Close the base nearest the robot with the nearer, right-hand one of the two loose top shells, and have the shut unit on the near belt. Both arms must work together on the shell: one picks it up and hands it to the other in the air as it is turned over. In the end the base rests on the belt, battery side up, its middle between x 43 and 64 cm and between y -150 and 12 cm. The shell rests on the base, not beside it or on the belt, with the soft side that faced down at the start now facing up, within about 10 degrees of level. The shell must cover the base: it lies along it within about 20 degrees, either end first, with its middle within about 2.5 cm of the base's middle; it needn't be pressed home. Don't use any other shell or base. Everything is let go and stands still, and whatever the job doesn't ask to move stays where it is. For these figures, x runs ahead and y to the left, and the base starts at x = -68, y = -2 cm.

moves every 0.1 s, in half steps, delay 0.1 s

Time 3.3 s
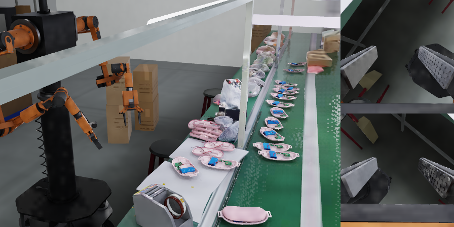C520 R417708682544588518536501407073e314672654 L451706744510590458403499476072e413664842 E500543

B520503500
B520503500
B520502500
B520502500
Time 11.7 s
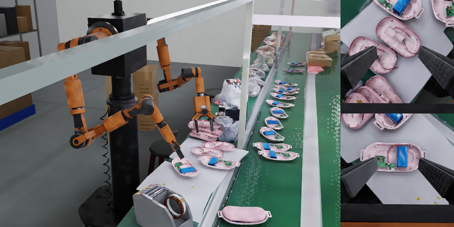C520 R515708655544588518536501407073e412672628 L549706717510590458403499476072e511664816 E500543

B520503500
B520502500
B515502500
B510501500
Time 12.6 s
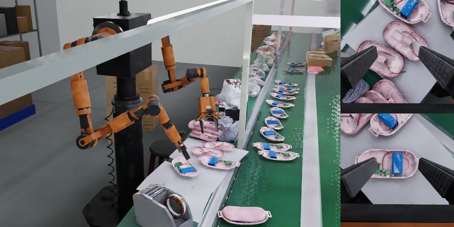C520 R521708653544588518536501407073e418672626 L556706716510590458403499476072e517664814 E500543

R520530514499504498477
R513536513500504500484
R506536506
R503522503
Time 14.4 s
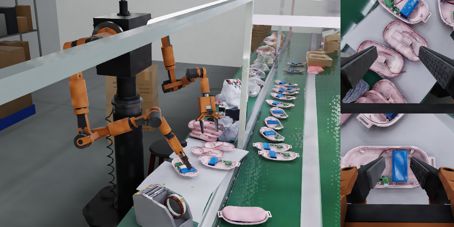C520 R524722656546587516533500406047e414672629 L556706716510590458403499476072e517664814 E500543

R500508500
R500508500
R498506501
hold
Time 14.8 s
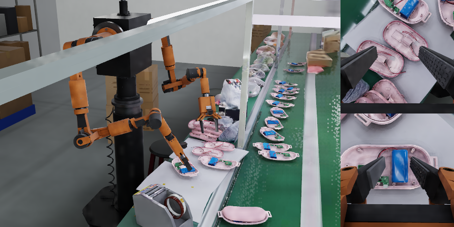C520 R524723656546587516533500406047e413672629 L556706716510590458403499476072e517664814 E500543

hold
hold
hold
R500500500500502500460
R499500498500502500460
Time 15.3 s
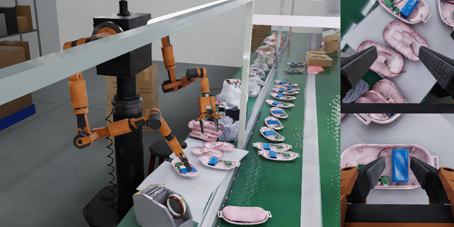C520 R524724656546587516533499406042e413672630 L556706716510590458403499476072e517664814 E500543

R499500498500500500465
R500500500500500500468
R501500502500500500468
R500500500500500500468
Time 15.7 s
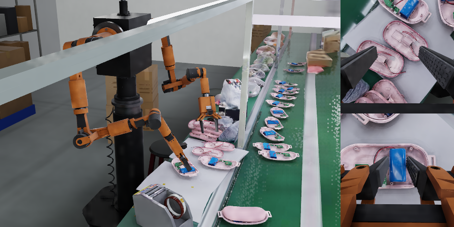C520 R524724655547587515533499406033e413672629 L556706716510590458403499476072e517664814 E500543

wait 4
R502470499 L490504497504508499463
R506442498 L482506496510516499463
R530432483500506500490 L477508495515518499473
R552428472500510500490 L477510493515520499492
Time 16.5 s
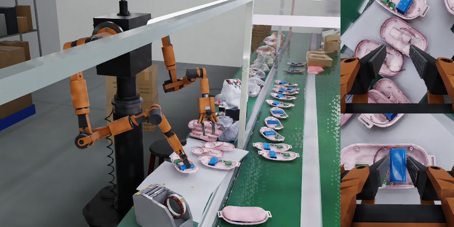C520 R524718655545588515532500405033e417672629 L553708716508592463402501483037e520663812 E500543

R579442458499512498490 L474510492516524499500
R598460448499514498490 L472510493518526498500
R605476443499516498490 L470512493518528498500e500496449
R607488442499516498490 L470514493518528498500e490500444
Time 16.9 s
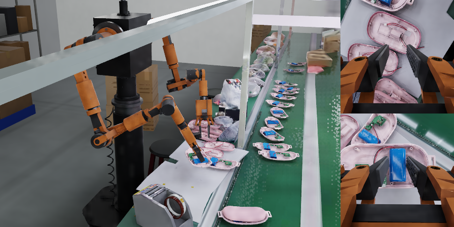C520 R542707645547588510523499403033e436670628 L547710715503597474400504502033e524661805 E500543

R608498444500516500490 L470512491516524499500
R608504444500516500490 L470512493516522499500
R606510445499514498490 L477512493516520499500e486498452
R606516445499514498490 L478512493515520499500e475502451
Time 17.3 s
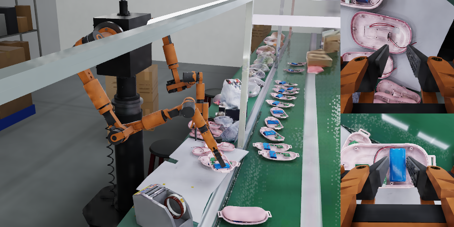C520 R565708633548588504510499401033e454664627 L541714714501599487402504521033e524660795 E500543

R597522450499516498490 L478510493513518500500
R590524455499514498490 L484510495510516499500
R578528463499512498490 L487510498510514499500e482500472
R567532467500510500490 L487510498508512499500e475504470
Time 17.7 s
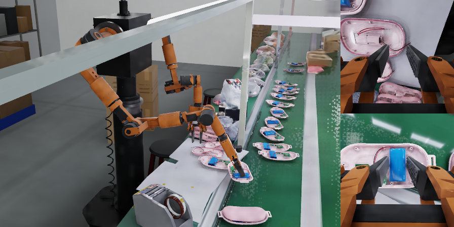C520 R585715622548587498499499400033e469656625 L537716713500600496406502535033e521659788 E500543

R553534476 L486514496504506501500
R544534481499502498490 L488520496
R525518492 L493512498
R508500499 Le487504494
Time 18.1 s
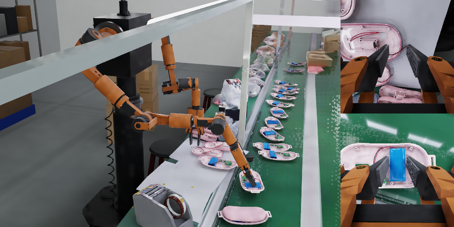C520 R594723617548588496495499400033e477650625 L535719712500600500408500538033e518660784 E500543

R503496501 Le489502493
hold
hold
hold
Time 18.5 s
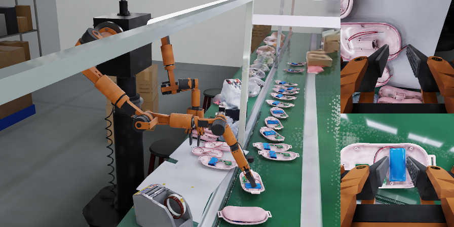C520 R595723617548588496495499400033e478650625 L535720712500600500408501539033e517661784 E500543

hold
R500512500 L497512497
R500520500 L494522494
R500514500 L494516496
R500512500 L497514499e480506490
R500512500 L500516500e476506491
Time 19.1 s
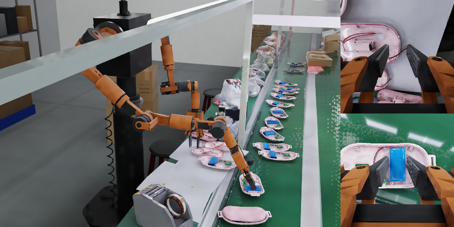C520 R595726617548588496495499400033e478650625 L534723712500600500408500539033e515661784 E500543

R500510500 L497514499
R500508500 L497510499
R500506500 L500506500
R500506500 L500506500
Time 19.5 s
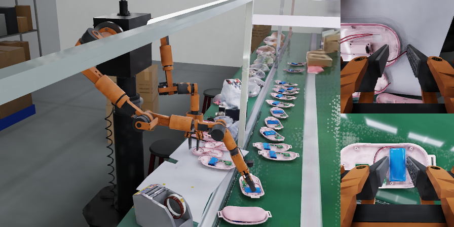C520 R595728617548588496495499400033e478650625 L534725712500600500408500539033e512662783 E500543

R501506502 L500508500e487502492
R501506502 L500510500e487502492
R500506500 L497508499
L498504501
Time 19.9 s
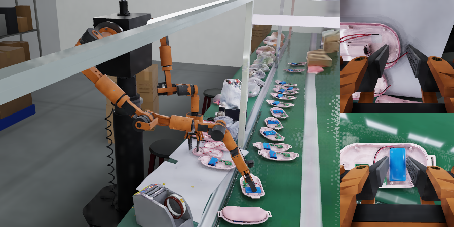C520 R596729617549587496495499400033e478650625 L534727712500600500408500539033e511663783 E500543

hold
hold
hold
R500500500500500500515 L500500500502500499467
R500500500500502500515 L500500500502500499467
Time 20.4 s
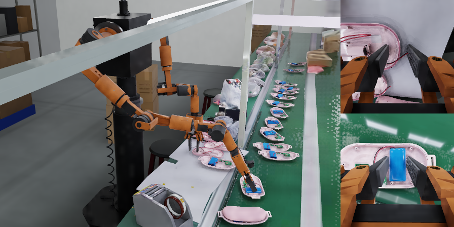C520 R596729617549587496495499400033e478649625 L534727711501600500408501539028e511663783 E500543

R500502500500502500514 L500500500501500502478
R500500500500500500506 L494502500501500502488
L497498499500502500488
L498500501500500500488
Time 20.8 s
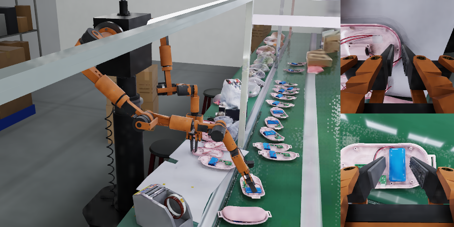C520 R596729617549587496494499400046e478650625 L534727711501600500408501539014e511663782 E500543

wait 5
R498472501 L500482500
R494446502 L499464498
R483432506503500501500 L501454491496500499490
R474420509 L499450485492502501490
R460412514507504502500 L497454478477504501490
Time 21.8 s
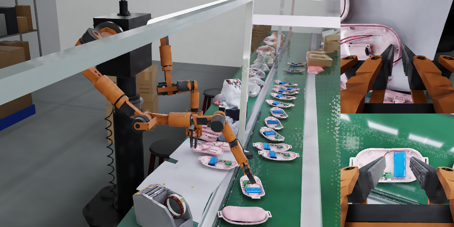C520 R593717619548587497494500400046e476651625 L533720710500600499408501539014e511663782 E500543

R447408518512506504500 L497458473466504501490
R438412521512504504500 L495460466460504501490
R433416527511504502500 L491458456454506501490
R426422532511506502500 L490460451450506502490
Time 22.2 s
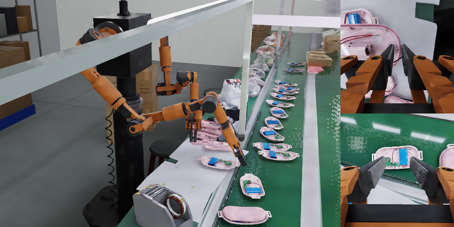C520 R582697623546589503491508401046e473653625 L532710702499596471410511541014e508666790 E500543

R423426535512506504500 L488466445450506502490
R421434540512504504500 L486472441450508502490
R419436540511504502500 L488474439451508504490
R415444548512504504500 L488478439453506504490
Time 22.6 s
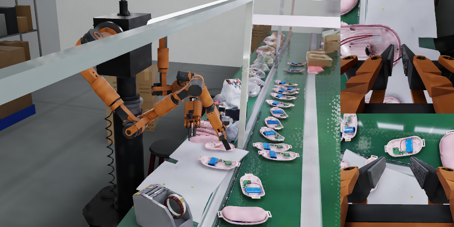C520 R565681630544589508486516402046e469656627 L529702689494578437412525540014e501670803 E500543

R414452552512504504500 L488482441453504504490
R418462556510504503500 L488486445454504503490
R423472558510504503500 L489490449459504503490
R431488559510504503500 L491492455465504503490
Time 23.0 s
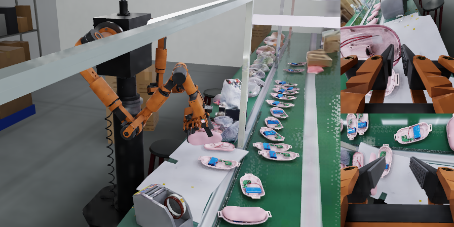C520 R547671642542589514482524405046e466658633 L526698676489550414413537533013e495672811 E500543

R440498561510504503500 L495492460469504502490
R454510556507502502500 L495494466473504503490
R467518551 L497494472478502503490
R482512527 L499496485490500501490
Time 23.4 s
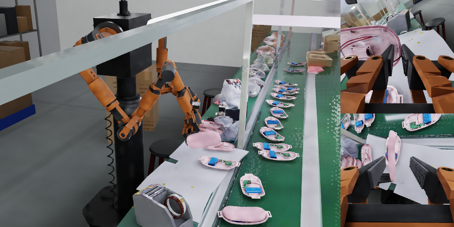C520 R535671654541589519479529407046e461661640 L525697668486530406414543527013e498671813 E500543

R494502506e496502495
Le508498506
Le510498503
hold
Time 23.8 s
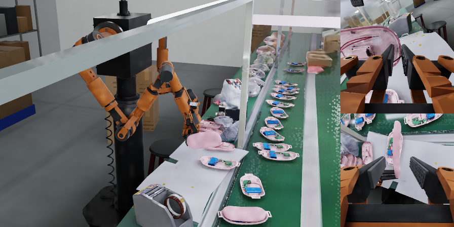C520 R533672657541589519479529407046e458663642 L525697667486528405413543525013e499671813 E500543

hold
hold
R513520506501500502500
R523542513501500504500
R523548513499498504500
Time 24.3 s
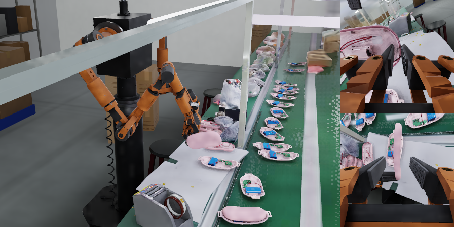C520 R535674657541589519479530407046e458663642 L525697667486528405413543525013e499671813 E500543

R521546512499498504500
R518538511
R514534510501498504500e492504490
R506518504e498502488
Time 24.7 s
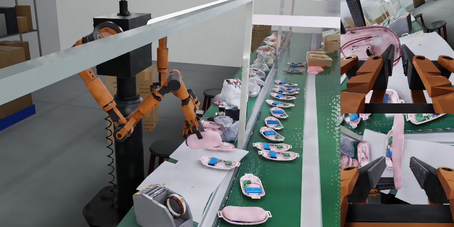C520 R540684660538590520479529407046e455664643 L525697667486528405413543525013e500671813 E500543

hold
hold
hold
R500500500500500500460
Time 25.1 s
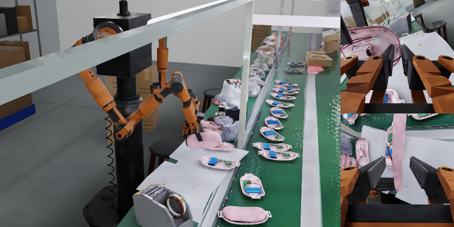C520 R540686661537591520479529406046e455664642 L525697667486528405413543525013e500671813 E500543

R500500500500500500460
R500500500500500500466
R501500502500500500481
R500500500500502500482
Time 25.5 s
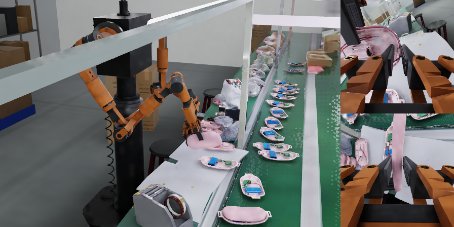C520 R540686660537591520479529406020e455664642 L525697667486528405413543525013e500671813 E500543

R500500500500500500482
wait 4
L500500500500500500520
L500500500500500500521
L500500500500500500518
L500500500500500500505
hold
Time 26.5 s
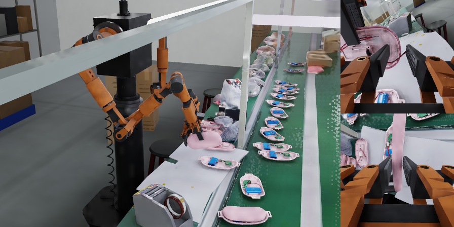C520 R540686660537591520479529406020e455664642 L525697667486528405413543525031e500671814 E500543

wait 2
L503494520
L506488542
R513500487492494496490 L508488548
R524500473484488491490 L506488549
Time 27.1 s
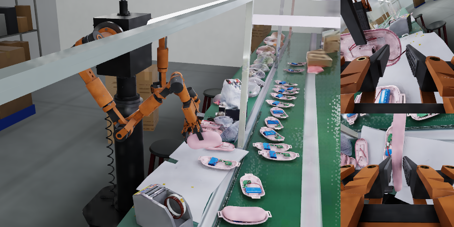C520 R541686660537591519481528406020e455664641 L526695672486527405414544525031e500670818 E500543

R532500464474478486490 L506490542
R536504462465472484490 L505492539
R539506459461470484490 L503496522
R543506458458466483490 L500500506
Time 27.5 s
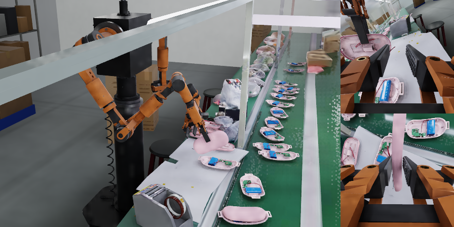C520 R548686653545589507501508400020e456664634 L527692681486527405414544525031e500669826 E500543

R545510457457466481490
R543512458457466481490
R543514460457464481490
R544518462457466481490
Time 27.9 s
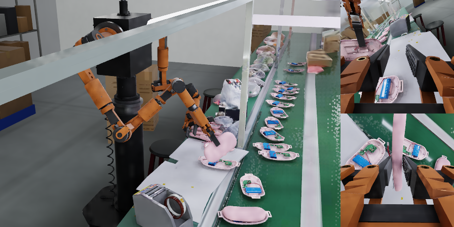C520 R557688644558582494526474407020e453665622 L527693681486528405414544525031e500669827 E500543

R543520464457466481490
R543522466457464481490
R543524466457466481490
R541526467457466481490
